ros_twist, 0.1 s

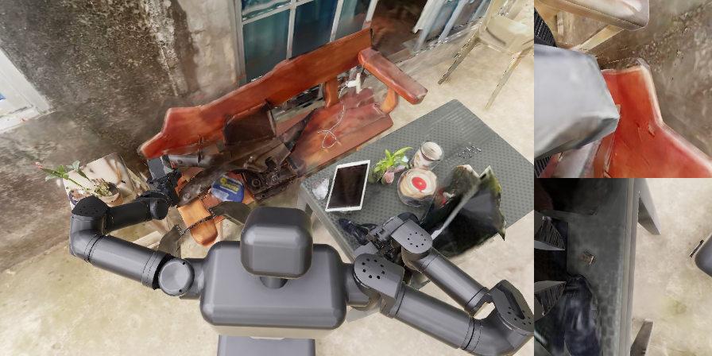R 207 -386 95, 12 -13 -98, 80 60 1, 33. L 504 477 51, 69 38 -61, 48 -88 0, 90. Camera -151 22 1223, 49 0 -87, 3 -100 1

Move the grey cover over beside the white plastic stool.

right_twist: {linear: {x: 0.005, y: -0.001, z: 0.008}, angular: {x: 0.00, y: 0.00, z: 0.00}}
right_gripper: {position: 0.032}
left_twist: {linear: {x: 0.004, y: 0.004, z: -0.070}, angular: {x: 0.00, y: 0.00, z: 0.00}}
left_gripper: {position: 0.070}
